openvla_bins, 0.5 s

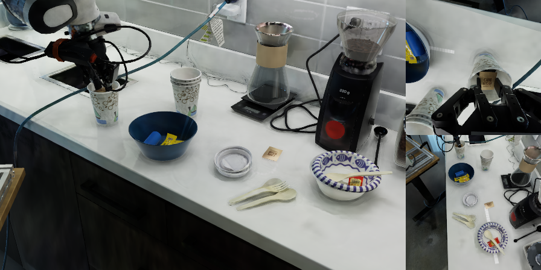R -275 -132 1290, 10 73 67, -89 -23 38, 33. Camera 672, 0 -85 -52

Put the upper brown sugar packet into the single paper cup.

128 129 129 127 129 129 91
